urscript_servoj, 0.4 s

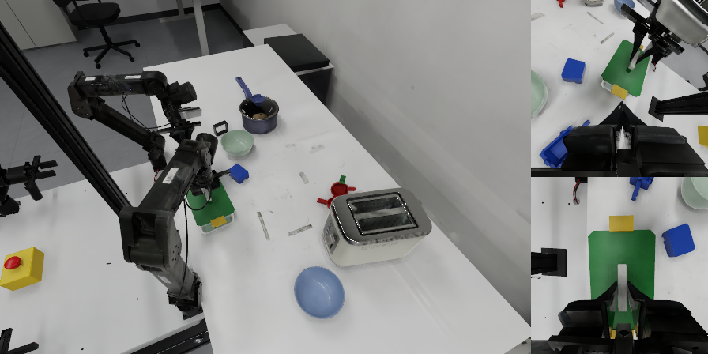R joints 60 87 75 -65 -7 -33, 139 -23 101, -2 27 -96, 100 7 0, 14. L joints -16 51 51 -71 42 33, 128 143 144, 4 -71 -71, -84 -41 36, 0. Camera 123 -568 798, 24 58 -78, 92 -39 0
servoj([1.0500, 1.5268, 1.3152, -1.1308, -0.1295, -0.5783]) # right
rq_move(214) # right
servoj([-0.2860, 0.8941, 0.8949, -1.2312, 0.7297, 0.5832]) # left
rq_move(255) # left

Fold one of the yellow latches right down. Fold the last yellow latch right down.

servoj([1.0390, 1.5007, 1.3797, -1.2115, -0.1308, -0.5933]) # right
rq_move(158) # right
servoj([-0.5691, 0.8950, 0.7138, -0.8460, 0.6043, 0.2571]) # left
